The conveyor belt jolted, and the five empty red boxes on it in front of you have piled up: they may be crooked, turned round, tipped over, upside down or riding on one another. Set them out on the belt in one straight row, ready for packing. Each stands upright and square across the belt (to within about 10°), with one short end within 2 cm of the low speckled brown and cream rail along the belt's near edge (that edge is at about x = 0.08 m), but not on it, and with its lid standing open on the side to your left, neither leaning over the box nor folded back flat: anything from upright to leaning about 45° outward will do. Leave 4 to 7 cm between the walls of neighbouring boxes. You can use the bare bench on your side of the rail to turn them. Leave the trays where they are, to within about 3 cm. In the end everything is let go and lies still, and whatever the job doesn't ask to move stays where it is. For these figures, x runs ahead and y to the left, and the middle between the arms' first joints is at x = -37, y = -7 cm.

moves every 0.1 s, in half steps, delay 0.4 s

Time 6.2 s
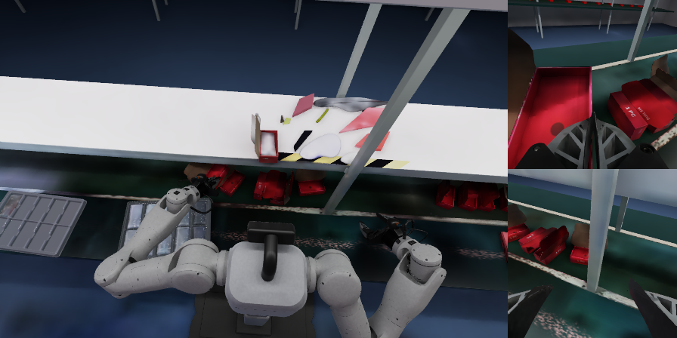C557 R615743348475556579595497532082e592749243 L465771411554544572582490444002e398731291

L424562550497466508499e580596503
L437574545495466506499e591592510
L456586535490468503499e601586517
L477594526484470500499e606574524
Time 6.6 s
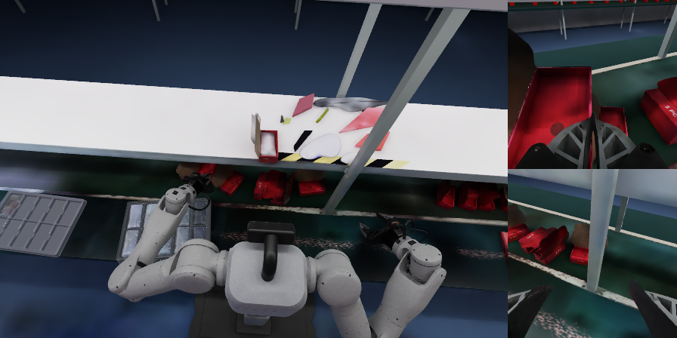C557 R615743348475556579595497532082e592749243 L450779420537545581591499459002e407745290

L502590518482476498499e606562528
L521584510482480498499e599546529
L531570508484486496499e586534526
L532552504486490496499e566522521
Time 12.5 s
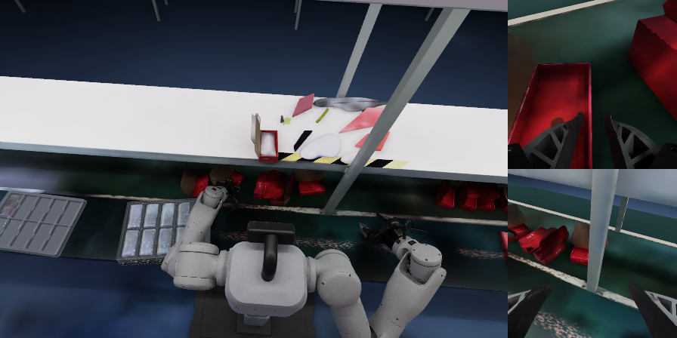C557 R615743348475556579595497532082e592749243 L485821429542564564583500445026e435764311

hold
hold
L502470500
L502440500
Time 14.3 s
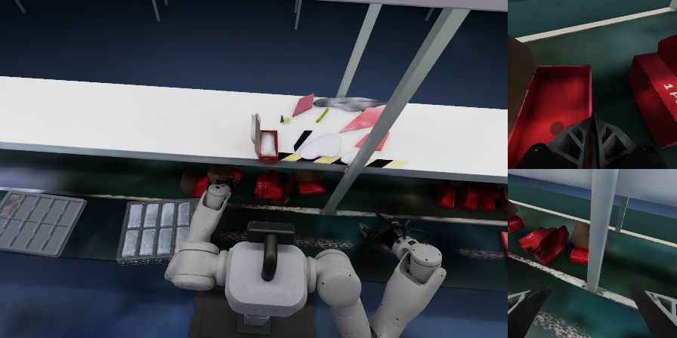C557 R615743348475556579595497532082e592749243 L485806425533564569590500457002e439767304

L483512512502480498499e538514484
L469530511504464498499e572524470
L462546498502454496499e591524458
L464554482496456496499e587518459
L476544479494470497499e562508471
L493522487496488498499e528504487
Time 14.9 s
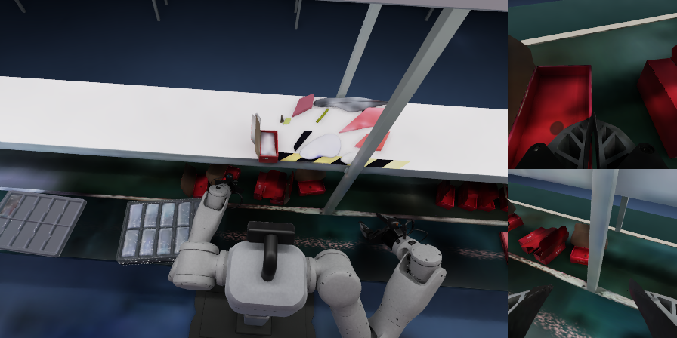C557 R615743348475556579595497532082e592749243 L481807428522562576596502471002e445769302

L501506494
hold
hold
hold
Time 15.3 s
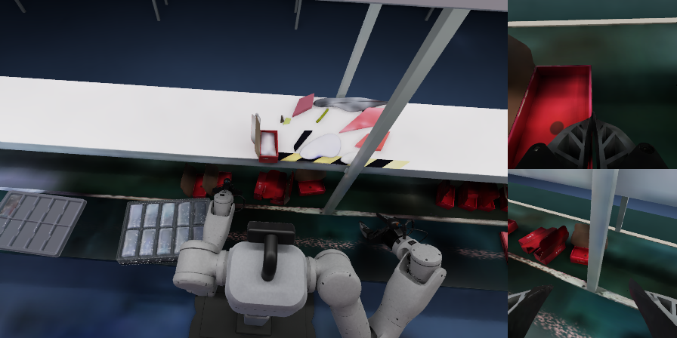C557 R615743348475556579595497532082e592749243 L475815426506563577600500492002e457772296

hold
L502520498
L502538498
L500536498
L502520498
L502504500502502500515
L502500500502502500515
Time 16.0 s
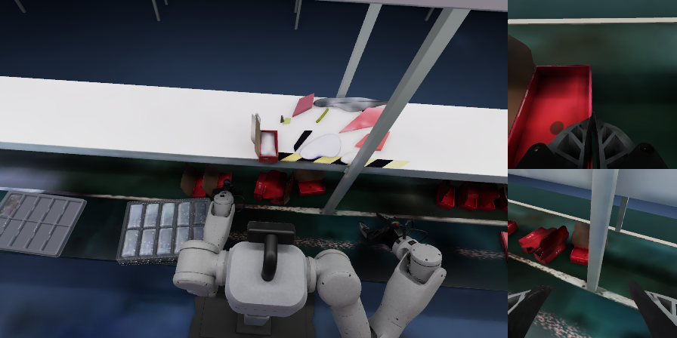C557 R615743348475556579595497532082e592749243 L475818426506563578600500493002e458772296

L500502500500500502511
hold
hold
hold
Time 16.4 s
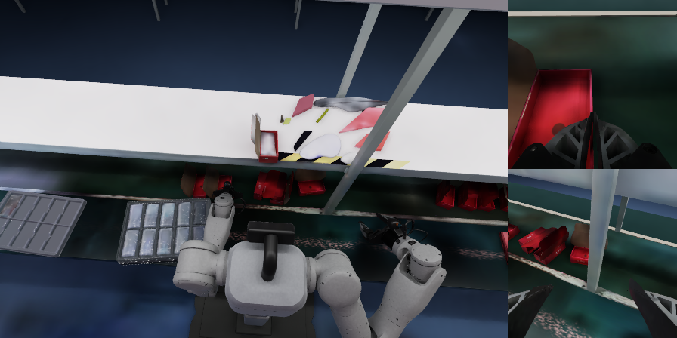C557 R615743348475556579595497532082e592749243 L475820426506562578600500492014e458772296

hold
L497466472
L496428443
L470412442502500498511
L443418449500500498511
L426418458500500502506
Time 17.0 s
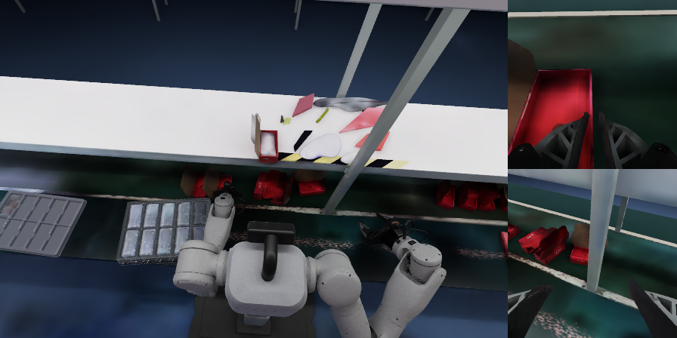C557 R615743348475556579595497532082e592749243 L475818424506563577600500492015e457772293

L430416458
L430416458
L430416458
L430414458
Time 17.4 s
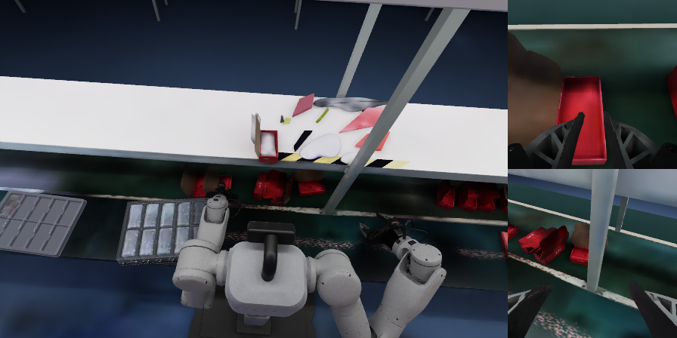C557 R615743348475556579595497532082e592749243 L467800413507563577600500492025e452771284

L428414458
L428416456
L428416458
L428418458
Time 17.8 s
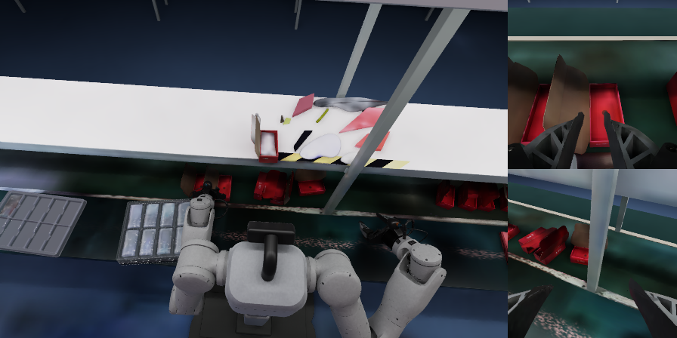C557 R615743348475556579595497532082e592749243 L454783405507563578600498492025e438765279

L428418456
L457452473
L485488490
hold
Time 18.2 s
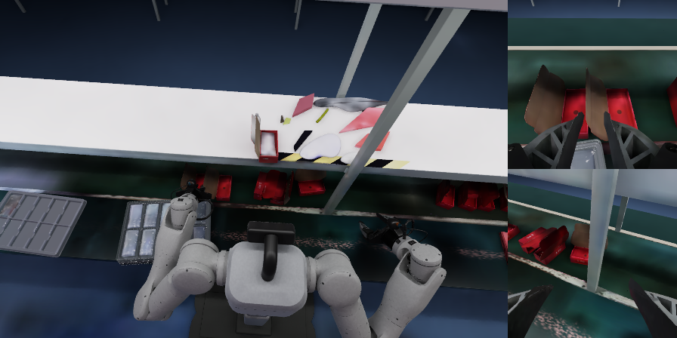C557 R615743348475556579595497532082e592749243 L440766396508563578600498492025e418753274

hold
hold
hold
R498502504e500500500
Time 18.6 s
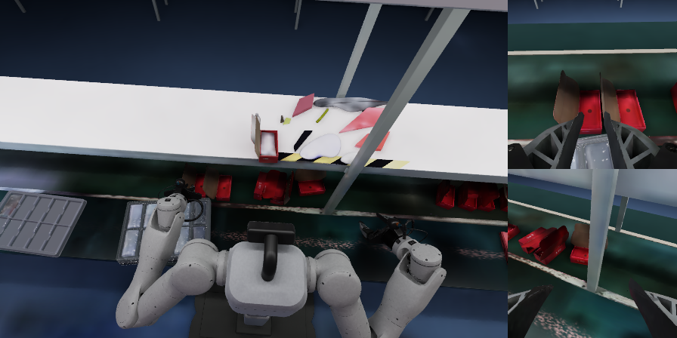C557 R615743348475556579595497532082e592749243 L435760393506563577600500492025e412746270

R488510515502496502500e502500500
R474520531506490505500e504500502
R463532546508488505500e506498503
R449540557509486509500e506498503
R432544565510486515500e508498503
R420548568510488519500e508498505
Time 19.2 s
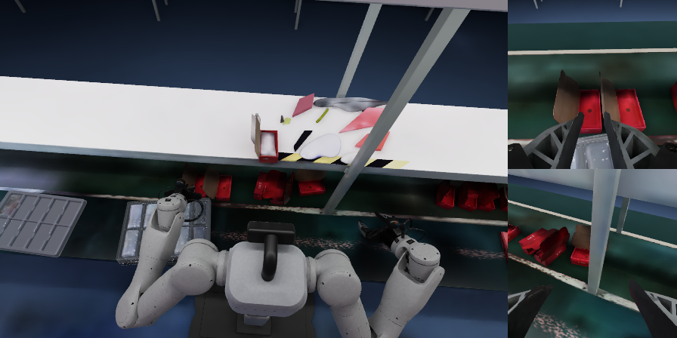C557 R613745352472554580594498534082e592749243 L435760393506563577600500492025e412745270

R410552566511490523500e508498503
R404554564511494529500e508498503
R401558555506500535500e506498503
R400560545502506538500e506498501
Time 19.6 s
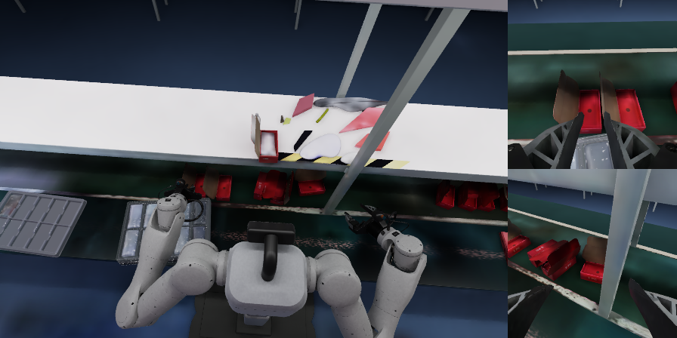C557 R601752365461544581591502542082e593749244 L435760393506563577600500492025e412745270

R406566534496510540500e506496501
R413572522490512539500e506498501
R420576511486514537500e504498500
R430578500482516534500e502496498
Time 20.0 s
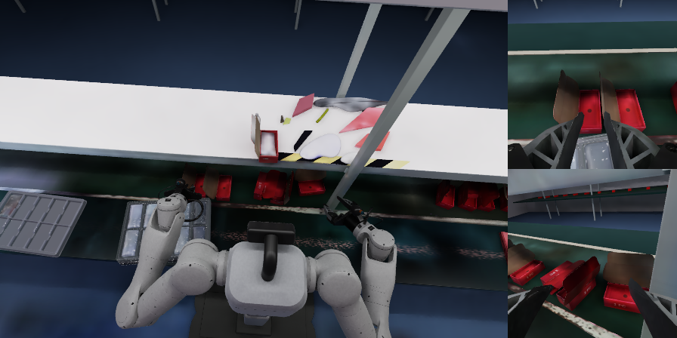C557 R583762378454527585589520541082e595749245 L435760393506563577600500492025e412745270

R439576489481516530500e502496498
R449566484481512522500e502496498
R462552484484508516500e502498498
R477532489491506509500e502498500
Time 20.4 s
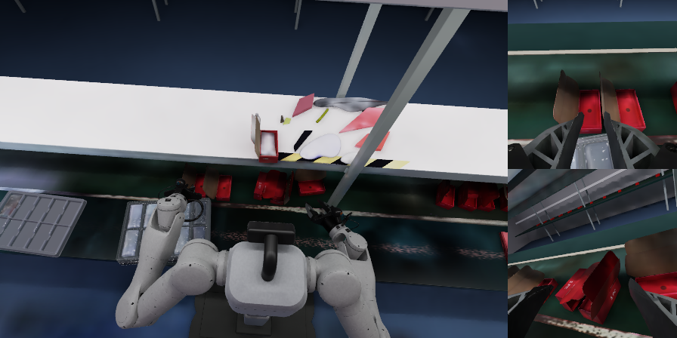C557 R567777381458523588584547528082e595748245 L435760393506563577600500492025e412745270

R491514495496502504500e502498500
R496504498
hold
hold
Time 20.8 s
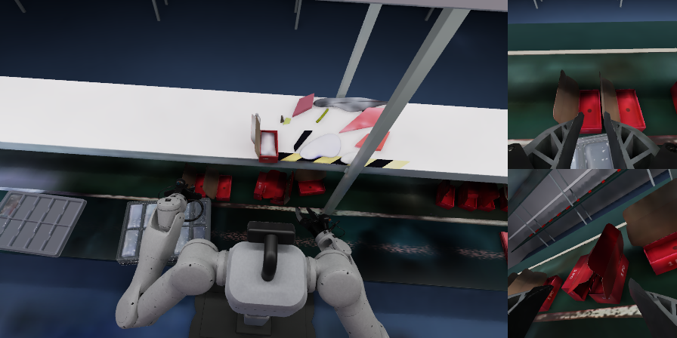C557 R560787379462527588579559517082e596748244 L435760393506563577600500492025e412745270

hold
R493502505500502504500e501504506
R473506521498504518500e501518524
R447514540496504536500e503536549
R428524554493504545500e504546571
R415538561487506547500e506546587
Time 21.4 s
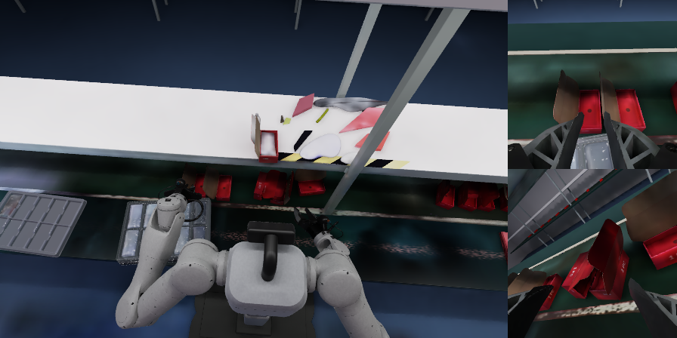C557 R559788379462527588578560516082e596749247 L435760393506563577600500492025e412745270

R409548558481504544500e507542595
R414558551478502538500e507534597
R429560540477502526500e508522589
R449554528480500516500e506514571
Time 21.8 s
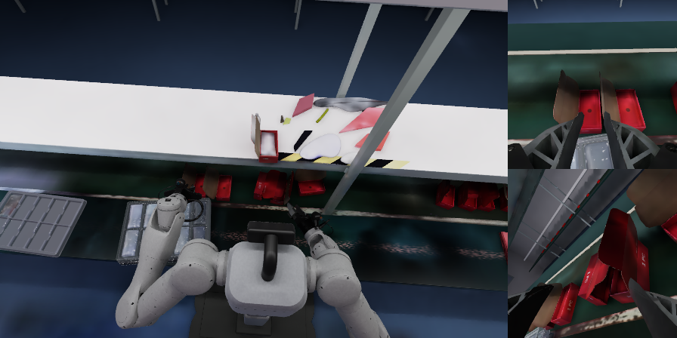C557 R546792389459520589557582507082e597755257 L435760393506563577600500492025e412745270

R470534517489500507500e503506545
R489516507e502502518
R496504502
hold
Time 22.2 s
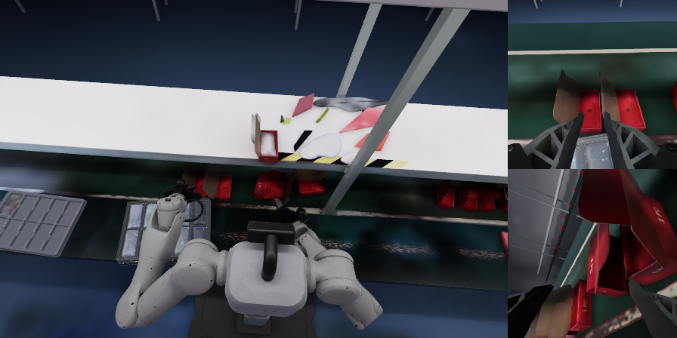C557 R532804397456525586537593492082e598761273 L435760393506563577600500492025e412745270

hold
hold
hold
R497504510500502500460
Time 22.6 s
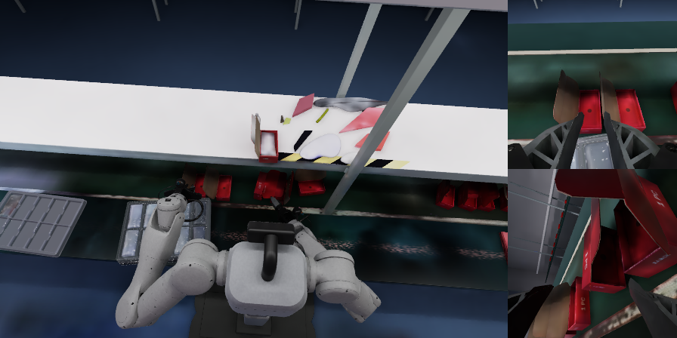C557 R530806398456526586537592491082e598762277 L435760393506563577600500492025e412745270

R494506521502504500460
R489504527502504502460
R487504527502504500474
R487504529504506500487
R487506527504506500500
R487506527502506500500
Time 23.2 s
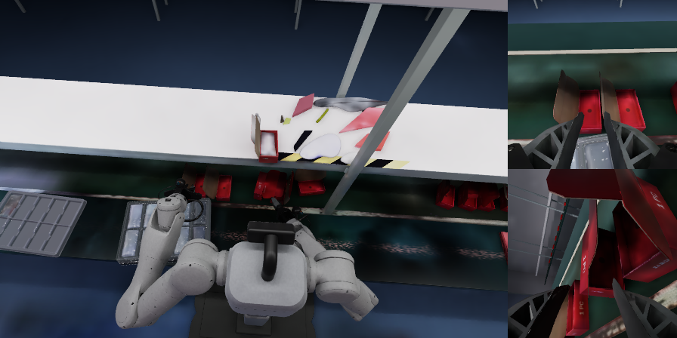C557 R530807401458526587537593490037e595763279 L435760393506563577600500492025e412745270

R487504527
R487504529502504500500
R489506527504506500500
R490504521
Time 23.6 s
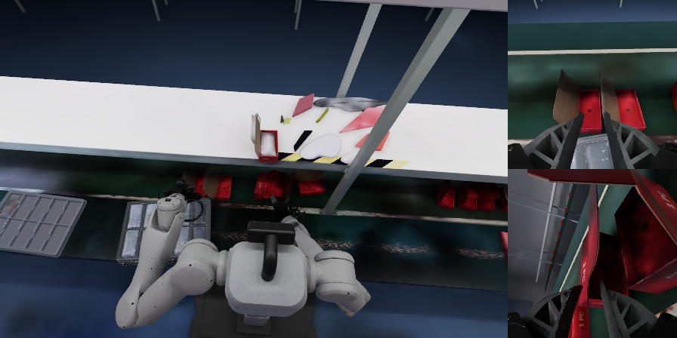C557 R528808407462524589536593491024e591766283 L435760393506563577600500492025e412745270

R492502513
R495498508500500500476
R496498502500498500476
R496500500500498500489
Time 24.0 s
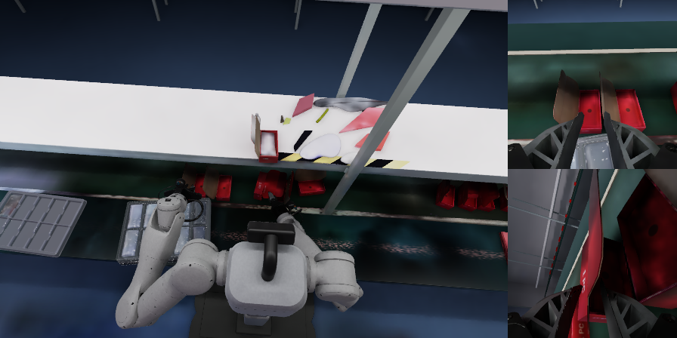C557 R526810412464523591536593491024e587768286 L435760393506563577600500492025e412745270

hold
hold
hold
R484488498497496488499
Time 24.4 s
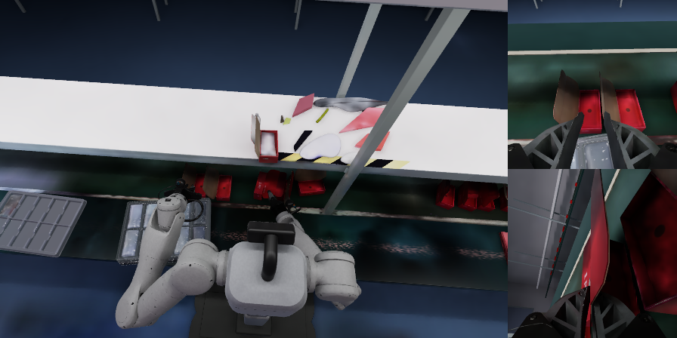C557 R525809413464522591535593491002e586768287 L435760393506563577600500492025e412745270

R470472495495494475499
R464466494495492469499
R464464494497490470499
R468462498497490470499
R470460499497490470499
R470460501497490472499
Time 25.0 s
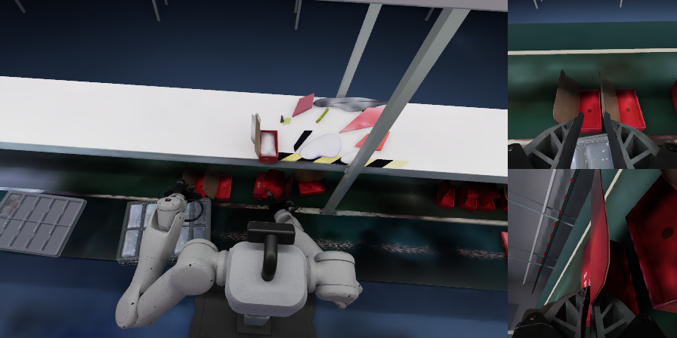C557 R522806412466531589550586489002e587767289 L435760393506563577600500492025e412745270

R472460501497490472499
R472460501499490470499
R468458500499490470499
R468460500497492472499
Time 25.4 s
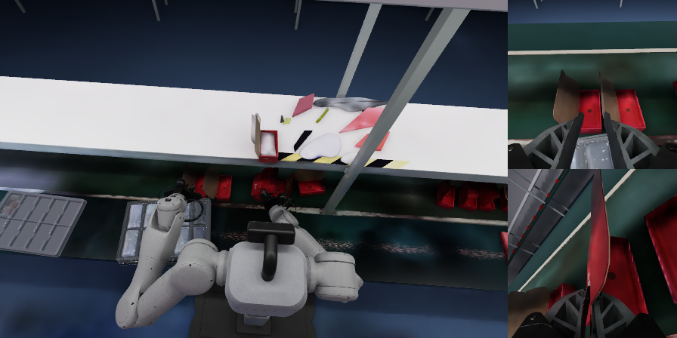C557 R517801411469543585569571489002e588766295 L435760393506563577600500492025e412745270

R468458500497492472499
R478470502500494484499
R488482503
R498494502
